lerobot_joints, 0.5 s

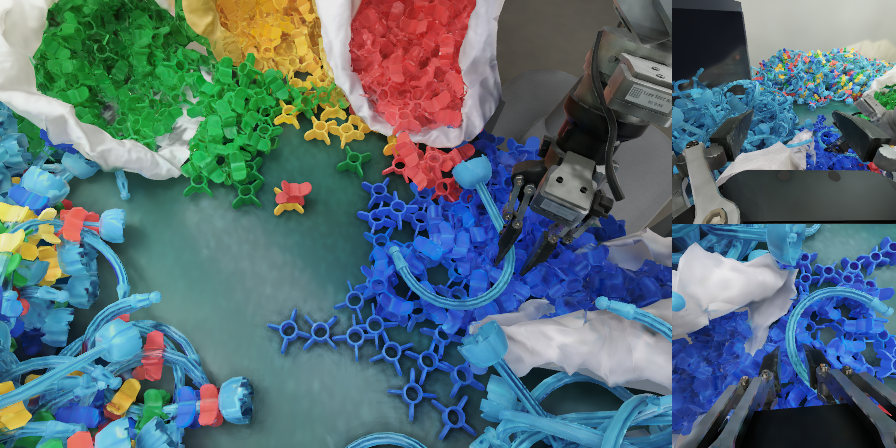R joints -144 -82 99 87 147 -19 55, 535 132 82, 42 17 -89, 40 -92 1, 28. L joints 122 -34 -110 -138 -89 34 1, 418 339 387, 93 -26 -26, -26 -96 2, 88. Camera 801 144 541, -28 -35 -89, -76 65 -2
{"right_j1.pos": -143.9, "right_j2.pos": -82.1, "right_j3.pos": 98.7, "right_j4.pos": 87.4, "right_j5.pos": 146.9, "right_j6.pos": -18.6, "right_j7.pos": 55.2, "right_grip.pos": 31, "left_j1.pos": 122.1, "left_j2.pos": -33.9, "left_j3.pos": -110.1, "left_j4.pos": -138.2, "left_j5.pos": -89.3, "left_j6.pos": 33.6, "left_j7.pos": 1.3, "left_grip.pos": 100}

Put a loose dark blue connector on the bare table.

{"right_j1.pos": -142.4, "right_j2.pos": -73.8, "right_j3.pos": 100.4, "right_j4.pos": 85.1, "right_j5.pos": 139.4, "right_j6.pos": -28.6, "right_j7.pos": 46.9, "right_grip.pos": 15, "left_j1.pos": 122.1, "left_j2.pos": -33.9, "left_j3.pos": -110.1, "left_j4.pos": -138.2, "left_j5.pos": -89.3, "left_j6.pos": 33.6, "left_j7.pos": 1.3, "left_grip.pos": 100}
